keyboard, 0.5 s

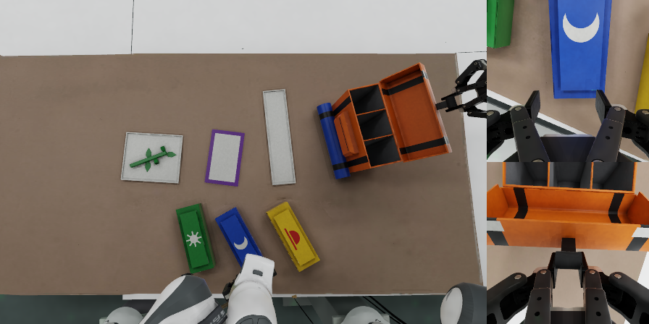R 498 625 222, -29 96 -6, -26 -2 97, 27. L 9 774 -215, 0 100 0, 88 0 48, 64. Camera 870, -1 99 12, 100 1 0

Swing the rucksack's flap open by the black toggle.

R> d5 f11 w2 j2 x27
